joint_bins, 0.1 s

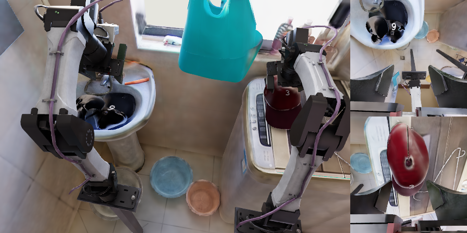R joints 1 114 108 -54 13 -7, 465 -303 661, 49 -22 -84, 1 -97 25, 87. L joints 10 86 110 -88 5 9, 274 309 789, 44 -1 -90, -1 -100 1, 87. Camera -200 -7 1288, 58 12 -80, 19 -98 0

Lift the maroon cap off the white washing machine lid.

127 129 128 129 127 128 255 128 128 128 128 128 128 255
